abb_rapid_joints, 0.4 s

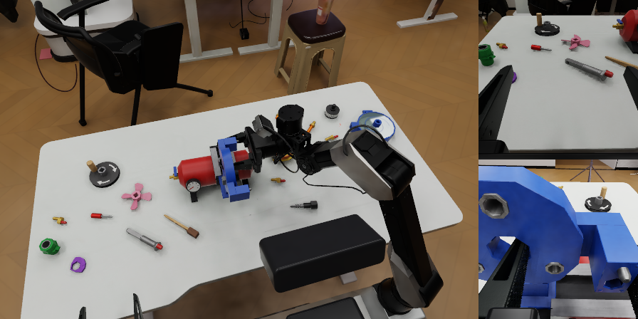R joints 26 129 -72 -48 60 -8, 393 21 173, 6 100 -3, 100 -6 2, 67. L joints 1 0 3 -2 -1 1, 128 327 123, 100 -2 3, -2 -100 -1, 94. Camera -51 109 805, 55 -16 -82, -27 -96 0
T_ROB_R: MoveAbsJ [26.1,129.0,-72.3,-48.1,59.9,-8.4], vmax, fine, tool0;
T_ROB_R: g_MoveTo 67.5;
T_ROB_L: MoveAbsJ [1.1,0.2,3.3,-2.5,-1.2,0.8], vmax, fine, tool0;
T_ROB_L: g_MoveTo 94.2;

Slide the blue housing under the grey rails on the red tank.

T_ROB_R: MoveAbsJ [25.3,130.5,-76.5,-44.2,60.5,-10.0], vmax, fine, tool0;
T_ROB_R: g_MoveTo 26.4;
